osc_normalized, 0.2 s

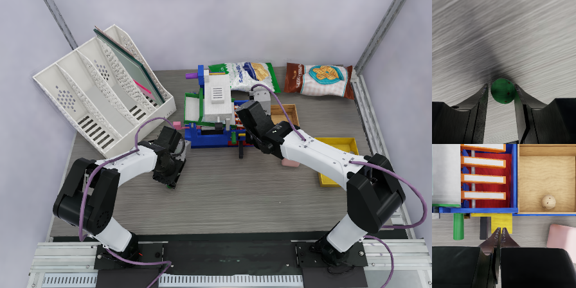R 361 -91 149, 75 0 -67, 1 -100 1, 0. L 238 196 17, 19 -11 -98, -40 -92 3, 30. Camera -140 21 964, 49 2 -87, -1 -100 -2

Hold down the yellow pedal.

[0.001, 0.000, 0.002, 0.000, 0.000, 0.000, 1.00, 0.015, -0.014, 0.102, -0.005, -0.009, 0.014, 1.00]
